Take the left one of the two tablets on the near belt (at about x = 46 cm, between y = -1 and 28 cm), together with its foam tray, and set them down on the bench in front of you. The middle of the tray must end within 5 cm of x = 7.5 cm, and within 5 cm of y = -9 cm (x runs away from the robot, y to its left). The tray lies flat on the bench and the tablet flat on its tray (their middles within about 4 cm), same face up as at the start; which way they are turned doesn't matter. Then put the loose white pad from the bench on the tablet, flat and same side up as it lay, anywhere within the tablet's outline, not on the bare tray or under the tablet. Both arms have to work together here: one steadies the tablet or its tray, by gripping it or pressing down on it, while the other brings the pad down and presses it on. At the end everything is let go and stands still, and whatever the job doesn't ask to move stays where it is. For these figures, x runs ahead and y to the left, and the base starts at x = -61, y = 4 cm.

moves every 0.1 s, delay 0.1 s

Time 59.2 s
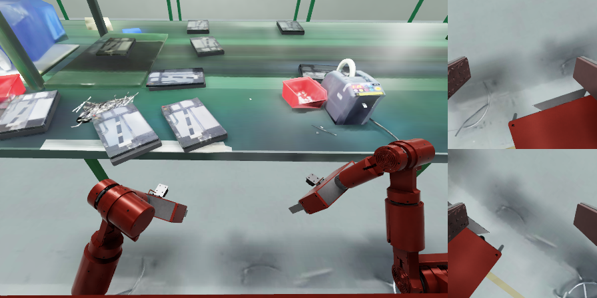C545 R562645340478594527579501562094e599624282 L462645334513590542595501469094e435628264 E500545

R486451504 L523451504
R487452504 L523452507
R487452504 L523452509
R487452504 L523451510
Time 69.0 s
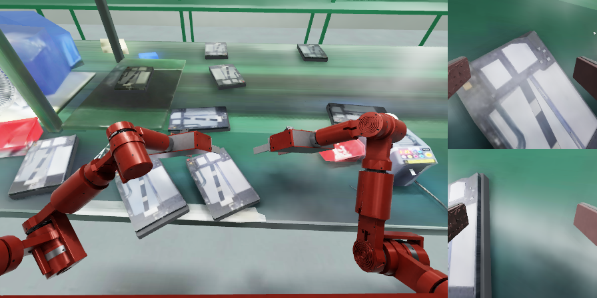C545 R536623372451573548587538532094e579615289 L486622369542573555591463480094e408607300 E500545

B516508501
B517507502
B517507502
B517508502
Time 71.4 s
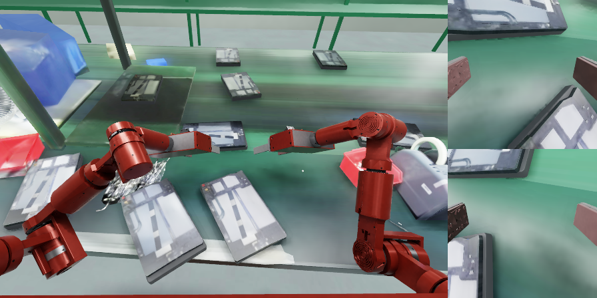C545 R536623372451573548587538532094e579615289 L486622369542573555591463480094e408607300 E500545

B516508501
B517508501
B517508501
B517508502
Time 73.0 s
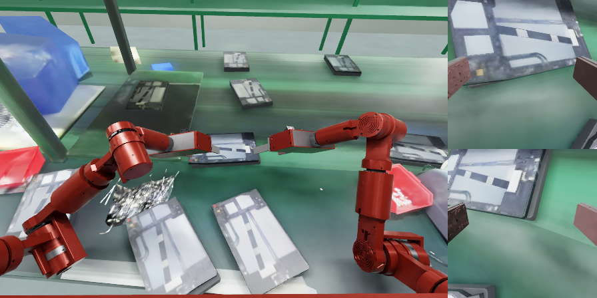C545 R536623372451573548587538532094e579615290 L486622369542573555591463480094e408607300 E500545

B517508501
B517508501
B517508501
B517508502
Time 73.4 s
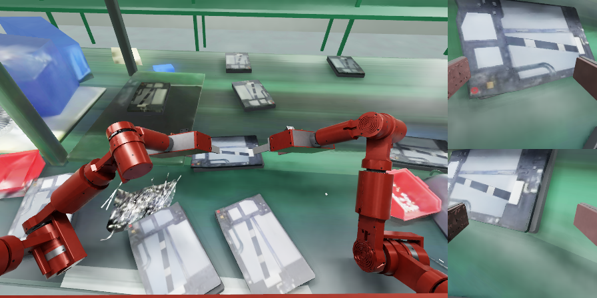C545 R536623372451573548587538532094e579615290 L486622369542573555591463480094e408607300 E500545

B516508502
B516508502
B516507502
B517507501
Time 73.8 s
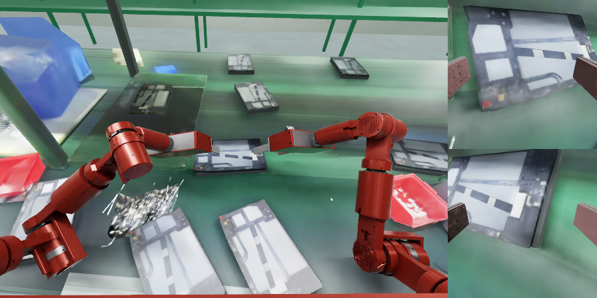C545 R536623372451573548587538532094e579615290 L486622369542573555591463480094e408607300 E500545

B517507501
B512506501
B508504501
hold
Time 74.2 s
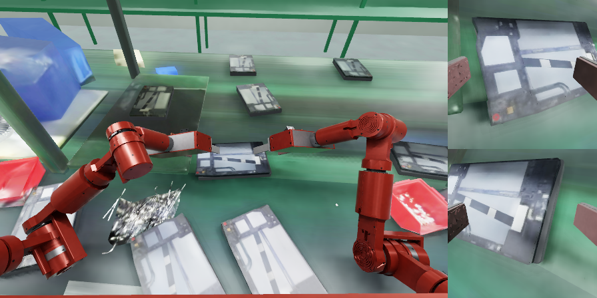C545 R536623372451573548587538532094e579615289 L486622369542573555591463480094e408607300 E500545

hold
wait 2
R498503503 L501504503
R497507505 L502509506
R497506504 L501510506
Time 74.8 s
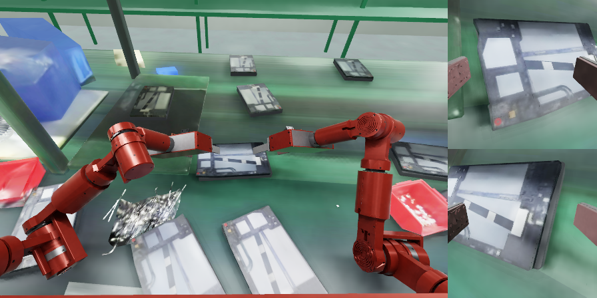C545 R536623373451573548587538532094e579615289 L486623370542573555591463480094e408608300 E500545

R498508503 L502511504
R498510502e508504497 L504511503500501500500
R498510501e509504497 L504511502
R500505501 L502506501
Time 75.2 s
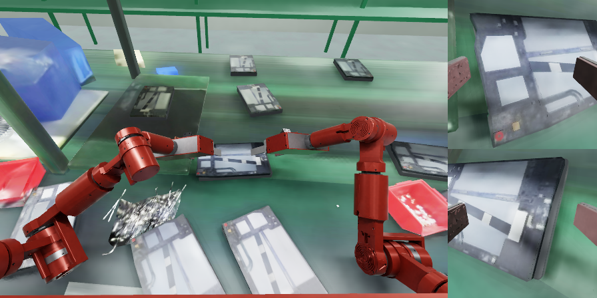C545 R534627374451573548587537532094e580616289 L487628372542573554590463480094e408609299 E500545

R500505500 L503505500
R499508500 L504508500
R499509500 L503508500
R499507500 L503507500
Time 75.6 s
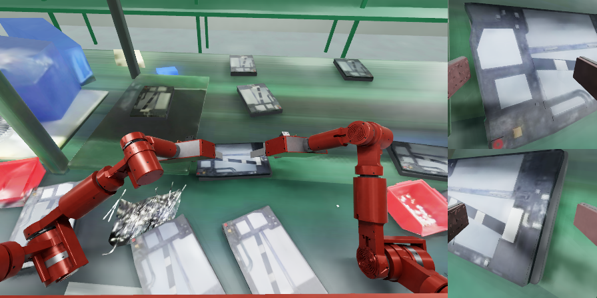C545 R534630374451573548587538532094e581618287 L488632373542573554591463480094e408610297 E500545

R499505499e507502499 L502505500
R497502499e507501500 L502502500
R496501500 L503501500
R494501500 L503501500
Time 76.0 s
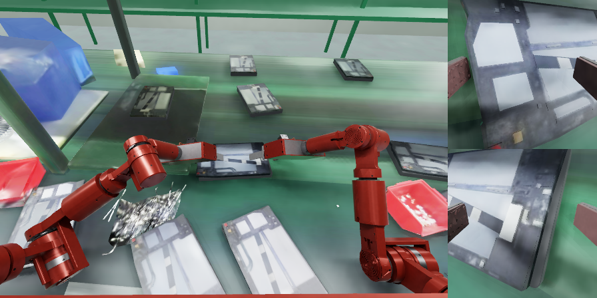C545 R533632374451573548587537532094e582619287 L489633373542573555591463480094e409611297 E500545

R495501500 L503501500
R495501500 L503500500
R496501499 L503500500
R496500499
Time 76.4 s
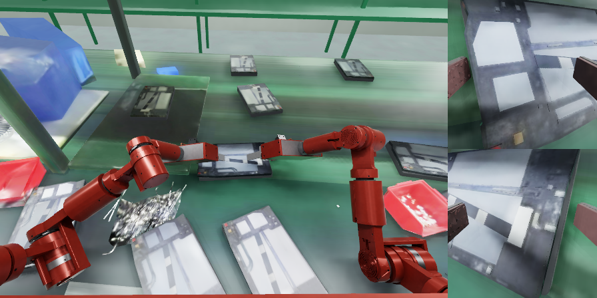C545 R531633374451573548587538532094e582619286 L490634373542573555591463480094e410611297 E500545

R496500500 L502500500
R496499500e505499502 L503499500
R496499500e506499503 L504499500
R496499500 L504499500
